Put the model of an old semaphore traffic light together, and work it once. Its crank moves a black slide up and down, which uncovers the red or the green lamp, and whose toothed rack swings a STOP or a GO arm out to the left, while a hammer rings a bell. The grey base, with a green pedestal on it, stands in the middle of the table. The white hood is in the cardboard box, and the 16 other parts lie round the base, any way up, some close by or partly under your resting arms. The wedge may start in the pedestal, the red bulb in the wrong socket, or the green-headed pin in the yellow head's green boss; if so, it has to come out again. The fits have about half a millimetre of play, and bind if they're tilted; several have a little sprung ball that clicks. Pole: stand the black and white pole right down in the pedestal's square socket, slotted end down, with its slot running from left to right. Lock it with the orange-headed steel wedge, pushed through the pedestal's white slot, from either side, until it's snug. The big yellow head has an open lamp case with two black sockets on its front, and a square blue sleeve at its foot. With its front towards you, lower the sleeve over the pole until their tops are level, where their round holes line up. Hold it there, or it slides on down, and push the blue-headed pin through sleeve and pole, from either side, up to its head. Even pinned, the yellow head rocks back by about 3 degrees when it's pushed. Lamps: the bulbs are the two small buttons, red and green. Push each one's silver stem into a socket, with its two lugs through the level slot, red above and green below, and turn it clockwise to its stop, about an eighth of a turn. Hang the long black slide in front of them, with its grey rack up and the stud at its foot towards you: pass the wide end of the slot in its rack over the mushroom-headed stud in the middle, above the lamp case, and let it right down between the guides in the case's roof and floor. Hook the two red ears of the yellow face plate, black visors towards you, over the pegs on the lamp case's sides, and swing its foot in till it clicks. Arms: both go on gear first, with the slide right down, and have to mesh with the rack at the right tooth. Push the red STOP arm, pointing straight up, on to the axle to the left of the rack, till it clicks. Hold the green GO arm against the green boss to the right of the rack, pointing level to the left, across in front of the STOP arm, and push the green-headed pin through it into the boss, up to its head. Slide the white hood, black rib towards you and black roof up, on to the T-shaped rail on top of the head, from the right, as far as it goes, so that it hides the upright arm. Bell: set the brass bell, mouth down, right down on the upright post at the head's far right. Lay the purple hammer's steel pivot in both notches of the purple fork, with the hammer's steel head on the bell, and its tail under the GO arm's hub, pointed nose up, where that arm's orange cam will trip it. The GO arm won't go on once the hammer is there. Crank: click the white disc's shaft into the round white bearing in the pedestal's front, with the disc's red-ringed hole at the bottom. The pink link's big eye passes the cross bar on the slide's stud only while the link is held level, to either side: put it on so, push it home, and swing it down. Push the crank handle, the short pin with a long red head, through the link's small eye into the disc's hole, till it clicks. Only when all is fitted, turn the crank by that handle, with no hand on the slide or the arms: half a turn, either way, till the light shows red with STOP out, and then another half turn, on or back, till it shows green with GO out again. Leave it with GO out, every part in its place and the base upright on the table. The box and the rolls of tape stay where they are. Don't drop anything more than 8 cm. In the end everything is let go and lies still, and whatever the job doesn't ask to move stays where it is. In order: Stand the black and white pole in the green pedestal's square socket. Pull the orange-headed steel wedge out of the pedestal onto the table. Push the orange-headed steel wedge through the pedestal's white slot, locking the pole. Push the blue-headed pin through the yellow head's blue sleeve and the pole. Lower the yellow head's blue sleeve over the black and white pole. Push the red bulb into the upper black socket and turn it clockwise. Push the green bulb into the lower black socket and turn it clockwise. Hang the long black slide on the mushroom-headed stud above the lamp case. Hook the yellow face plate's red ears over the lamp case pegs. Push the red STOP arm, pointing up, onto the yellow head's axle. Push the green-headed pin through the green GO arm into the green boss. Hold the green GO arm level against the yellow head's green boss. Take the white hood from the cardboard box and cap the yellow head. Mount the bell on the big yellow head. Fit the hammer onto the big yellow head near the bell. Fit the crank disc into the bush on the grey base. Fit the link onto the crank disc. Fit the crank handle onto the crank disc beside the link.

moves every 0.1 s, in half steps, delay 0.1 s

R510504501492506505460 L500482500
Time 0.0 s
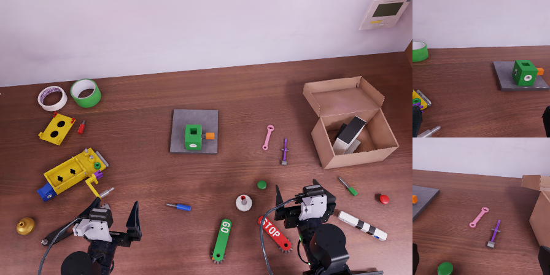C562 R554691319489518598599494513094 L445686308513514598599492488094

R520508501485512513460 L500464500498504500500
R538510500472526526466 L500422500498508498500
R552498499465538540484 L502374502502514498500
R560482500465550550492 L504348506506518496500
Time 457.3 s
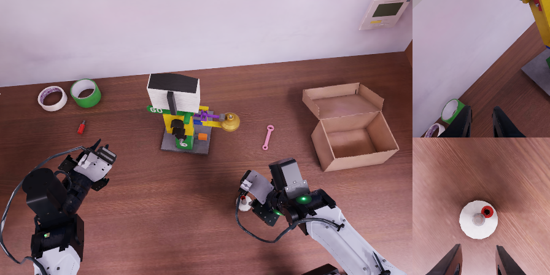C562 R530713315459586531557498582028 L432666336527520594580550467017

R500502496 L462484474492518427500
L503528490487526425500
L528566496479530423500
L539578492474526430500
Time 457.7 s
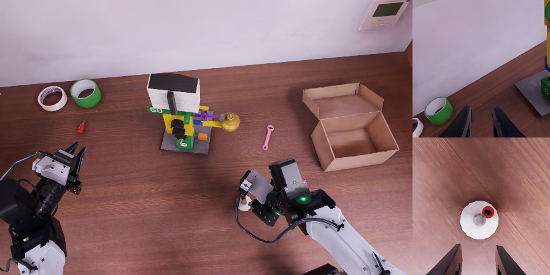C562 R530713315459586530557498582028 L427668335539510591589521459017

L531566490473520442500
L521530489482514463500
L511508491489508477500
L506496492497504490500
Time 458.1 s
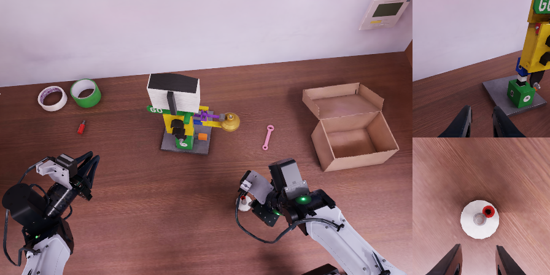C562 R530713314459586530557499582028 L431677334548510587588495452017

L504496494
L502496496
L500494496
L500494498
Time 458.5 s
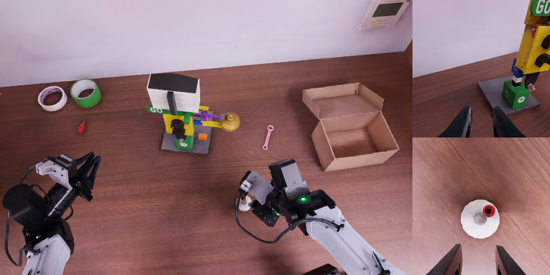C562 R530713314459586530557499582028 L431677334549510587587492452017

L502496498
L500496498
L500496498
hold
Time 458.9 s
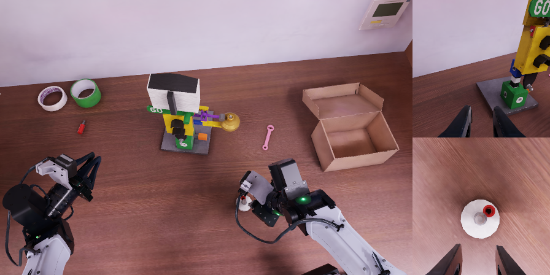C562 R530713314459586530557499582028 L431677334549509586587492451017

hold
hold
hold
hold
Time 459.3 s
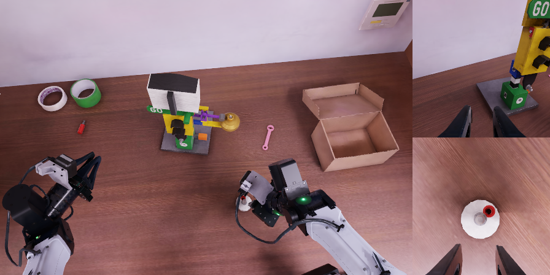C562 R530713314459586530557499582028 L431676333549509586587493451017

R496506502
R494512504
R492516505
R490520505
R492520502
R496514500
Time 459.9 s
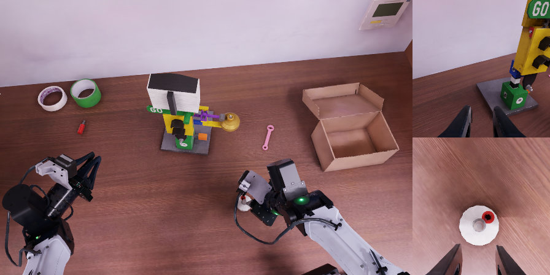C562 R528715315458585531557498582028 L431676333549509586587493451017

R498510500
R500508500
R494522506
R487534509
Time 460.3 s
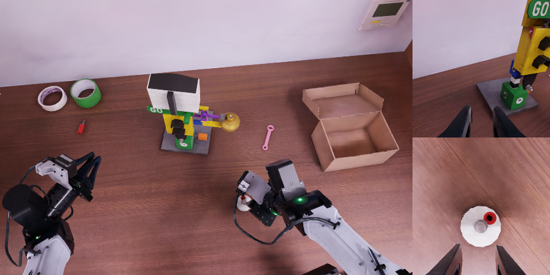C562 R527715316457585531557498582028 L431676333549509586587493451017

R492534505
R496530504496504498500
R496526508
R494528506
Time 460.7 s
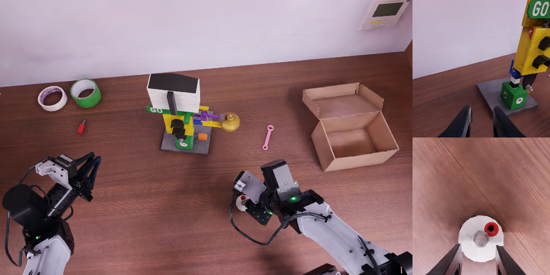C562 R525719317456584531556499583028 L431676333549509586587493451017

R496528504496502496500
R500520502496504496500
R500518504498504496500
R498520506
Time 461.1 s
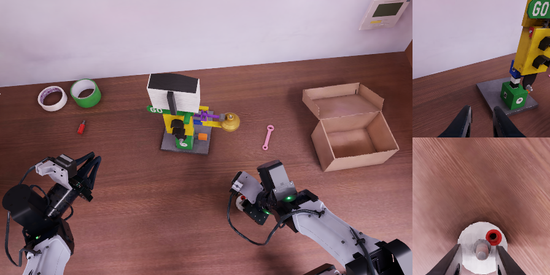C562 R524722318456585531557499582028 L431676333549509586587493451017

R498524506
R502522502496502494500
R504514500498502496500
R504508502
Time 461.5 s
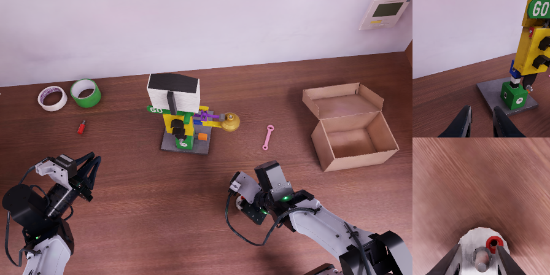C562 R523724318457585530557500582028 L431676333549509586587493451017

R504506502
R502506502
R502506502
R502506502
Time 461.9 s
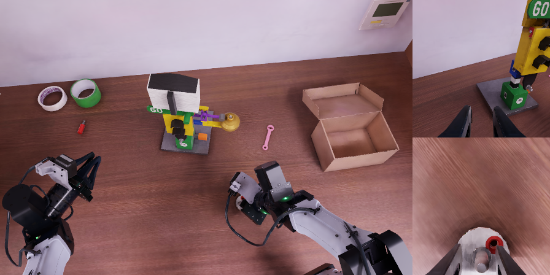C562 R523724318457585531557499582028 L431676333549509586587493451017

R504504502
R502502500
hold
R500500500500500500472
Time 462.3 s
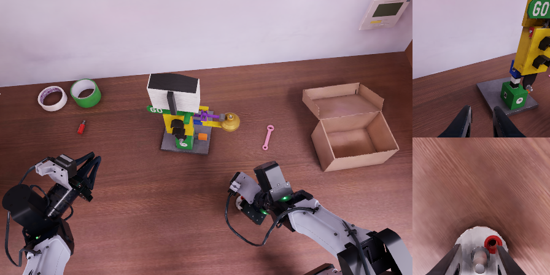C562 R524725318458585531557499582028 L431676333549509586587493451017

R500500500500500500472
R500500500500500500492
R500500500500500500492
R500500500500500500492
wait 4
R500494500 L516506497496504500540
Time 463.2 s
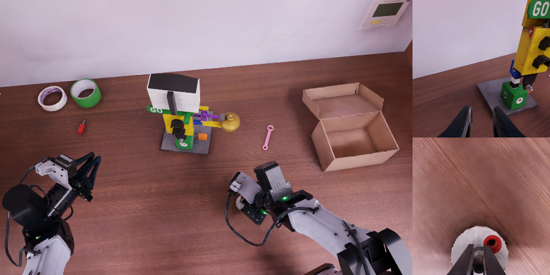C562 R524725318458586531558499582009 L431676333549509586587493451017

R500488500 L534512494494510498540
R498470500 L573520486490520497530
R498452502 L605530482486528497511
R497432512498506504492 L628534478484532499505
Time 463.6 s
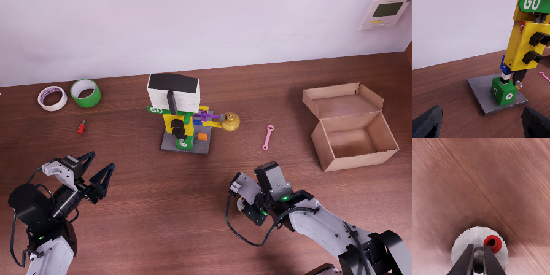C562 R525725315460588527557501582009 L440680331557514581582485445067

R492418528500510508492 L630536478484532499500
R486420537485526515492 L630538478484532499500
R486432535469538520492 L628542478482530497500
R484448533452550527492 L628544478478530497500
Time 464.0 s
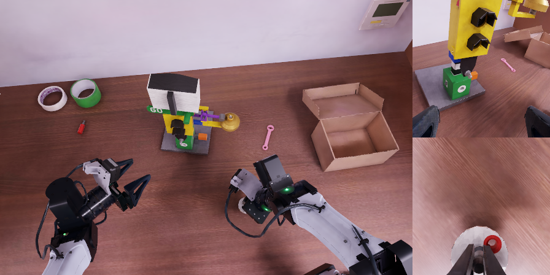C562 R525717316462590520564511576009 L463685326573519566569479430067

R484460529442556528492 L627548480474530494500
R482462525438560530492 L627548480474528494500
R478460527438562532492 L627546480474528494500
R478460529438564534492 L623544482474528494500
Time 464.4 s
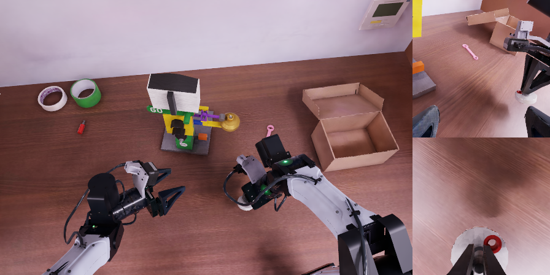C562 R524714317457590499581539545009 L485693321585525547553467422067

R478460527436564534492 L621538485476526495500
R478458527434564532492 L598518496482520495500
R478458529434562532492 L578506503488514495500
R478458531434564532492 L545496511496508496500
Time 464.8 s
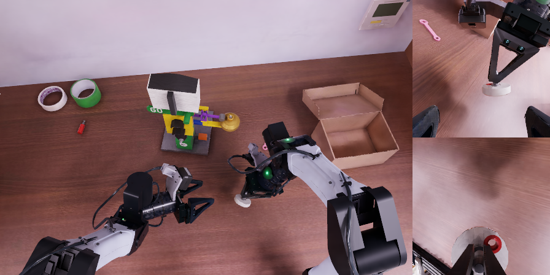C562 R523712318447583485584554505009 L500700317590529532542456420067

R480458531434564532492 L529492512
R480456529432564532492 L517490513
R482456531432564532492 L517488511506502496500
R482456533432564532492 L517488511506502496500
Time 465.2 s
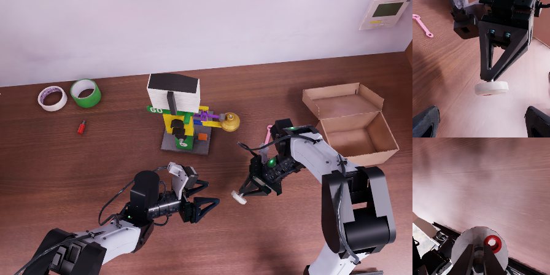C562 R521710319430567475570554453009 L503700317591529530541454421067

R484456533432564532492 L515490511
R486458531444554527492 L512494507
R490462527454544523492 L508494506
R495472520471530518492 L504496502
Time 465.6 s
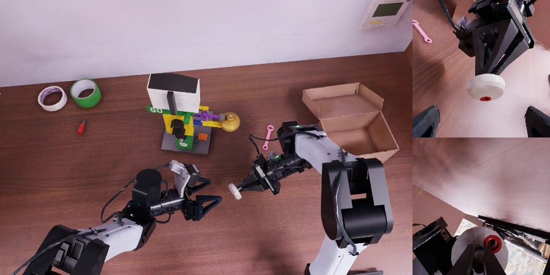C562 R519706322418553477548541423009 L504700318592527530539455420067

R497480514481520513492
R501486510489512509492
R502488508494508508492
R504490508498506508492
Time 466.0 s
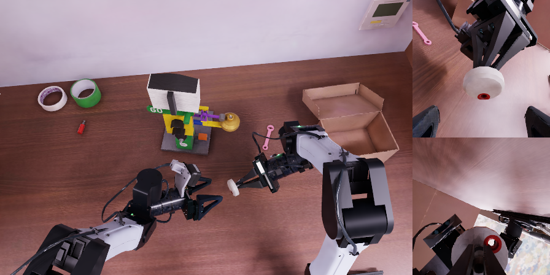C562 R518705323416550479543537417009 L504699318592527530539455420067

R504490508498506508492
R504492508500504506492
R502496506
R500496502
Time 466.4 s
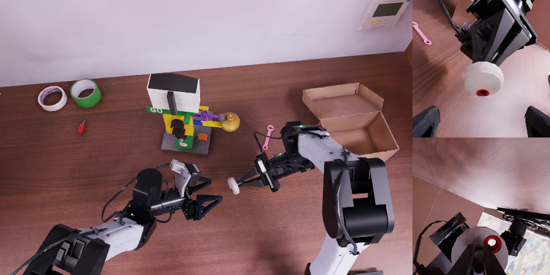C562 R518704324414547480540537416009 L504699318592527530539455420067

hold
hold
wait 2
L512504505
L524508507
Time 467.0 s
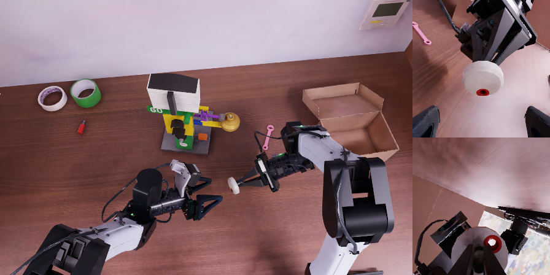C562 R518704323414546480539537416009 L505699319592527530539456419067

L527512510500500498500
L525514510
L516512507
L506508504
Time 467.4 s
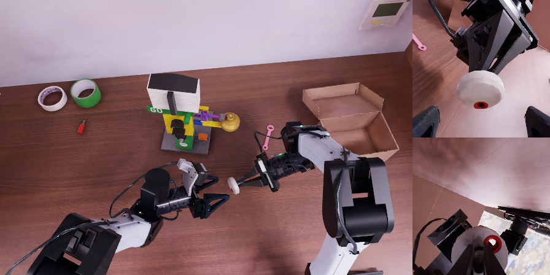C562 R518704323414546480539537416009 L510701320592525529538456418067

L500504504
L500504502
L506506504
L512508505
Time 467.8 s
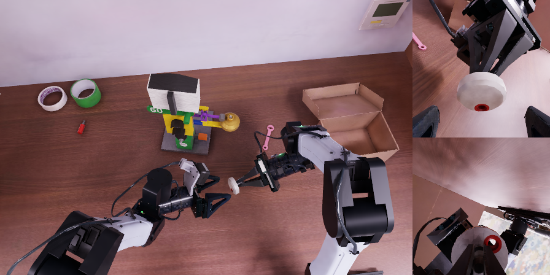C562 R518704323414546480539537416009 L510701320592525530538456419067

L518508507
L518506507
L518506507
L516506507
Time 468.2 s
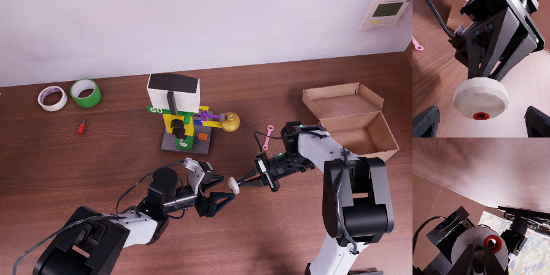C562 R518704324414546480539538416009 L513701321592525529538456419067

L514508507
L514508507
L510506507
L506504504
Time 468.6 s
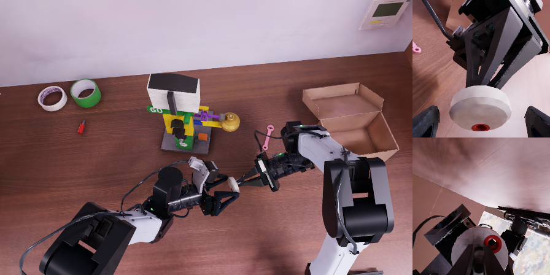C562 R518704324414546480539538416009 L516702322592526529538456419067

L502504502
L500504502
L500504500
hold
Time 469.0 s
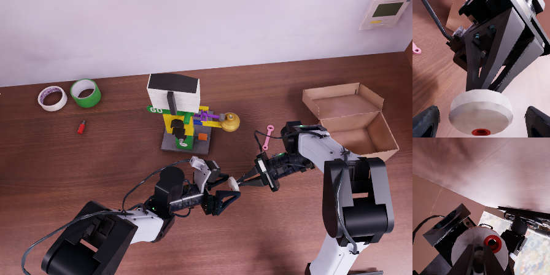C562 R518704324414546480539538416009 L516702322592526530539456419067

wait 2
L500502500498500500460
L500502500498500500460
L500500500500500500460
L500500500500500500460
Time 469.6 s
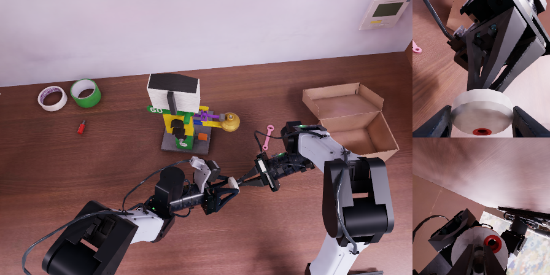C562 R518704324414547480539538416009 L516703322592526530539455419045

L500502500500500500460
L500502500500500500460
hold
hold
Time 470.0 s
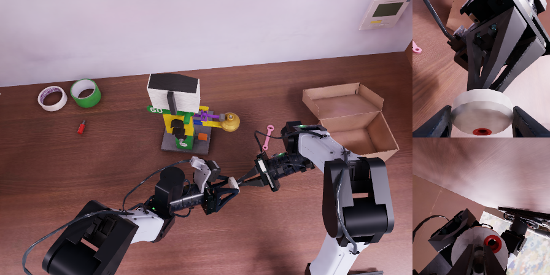C562 R519704324414547480540538416009 L516703322592526530539455419045

hold
hold
R500500500500500500514
R500500500500500500512
R500500500500500502509
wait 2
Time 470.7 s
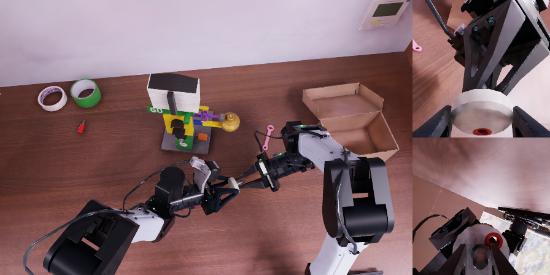C562 R519704324414547480540538416021 L516703322592526530539455420045

hold
L498496500
hold
hold
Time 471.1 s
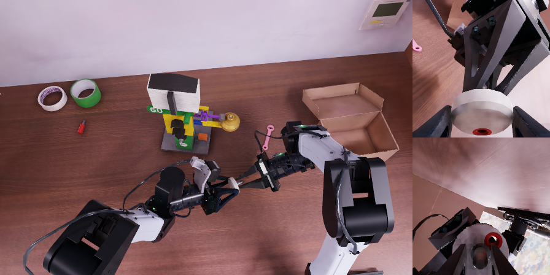C562 R519704324414547480540538416021 L516703322592526530539455420045

hold
R504498502
R508496502
R520492507
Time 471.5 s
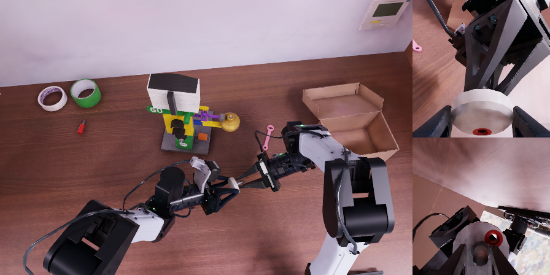C562 R519703324413546480539538416021 L516703322592526530539455420045

R530490508
R539488512
R545492513506498498500
R535502518524490495500
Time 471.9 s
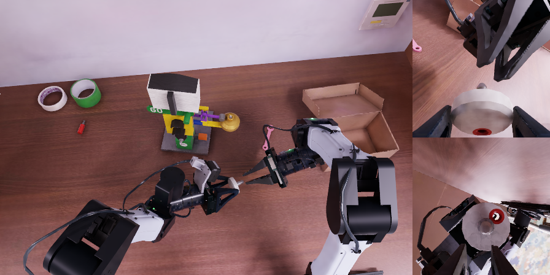C562 R525698325412544482536537414021 L516703322592526530539455420046

R523512519540484494500
R499524520559476494500 L485504509504490504490
R483530523575474493500 L471510518506480506490
R473528518581472493500 L444528535511458515490
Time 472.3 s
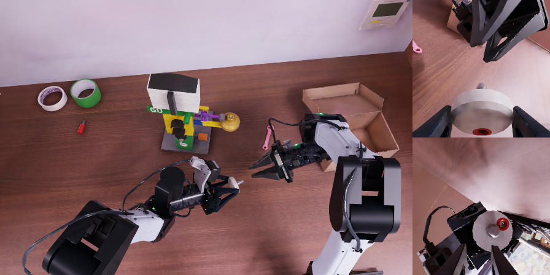C562 R527699331413548489541556428021 L516703322592526531540456419046

R466524504577470493500 L419544551515438523490
R464524502577470491500 L400552566518424529490
R466528504577470491500 L389552573522416531490
R466528502577472491500 L381554577522412533490
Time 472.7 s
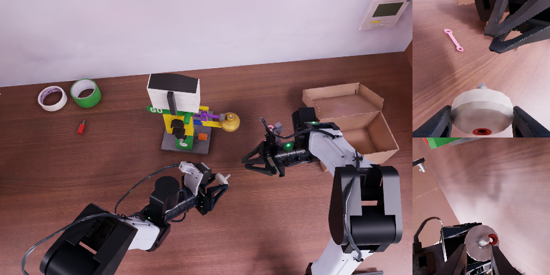C562 R522703339415552504550583475021 L505706330575528560566470432046

R466528504579472491500 L375570574518408535490
R466528502579472491500 L372582568512410537490
R466530502579472491500 L374580562512412537490
R466532502579474491500 L396564560508428531490
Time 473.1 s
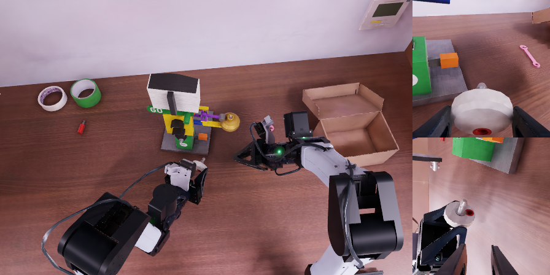C562 R517705344414548518551583524021 L489714342538527588592488464046

R466532504579474491500 L420548563507442524490
R466534504577474491500 L451522555507462514490
R466542504575474489500 L471512542503478510490
R466558502571476488500 L476514525500486506490
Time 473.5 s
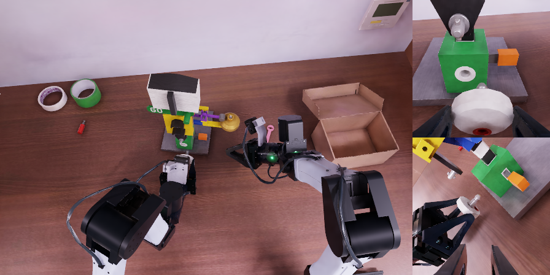C562 R512704350411536529546557568021 L483717350517525595599497483046

R466562500571476488500 L481518515498490506490
R466560500569476488500 L484522505496492506490
R466558500571476488500 L486524503496494504490
R468552494557480491500 L486524503496494504490
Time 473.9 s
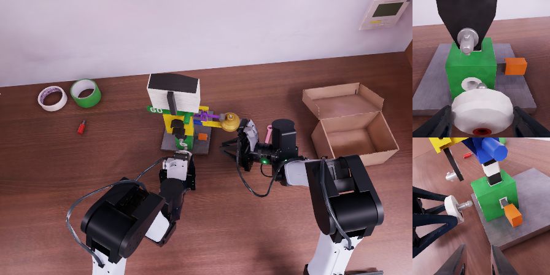C562 R507708355409524533538517591021 L482716351515525596599498485046

R473546488541482492500 L486524503496494504490
R481534483520488493500 L488518503498496504490
R485524483508492496500 L494508504
R487516487502494498500 L496502502
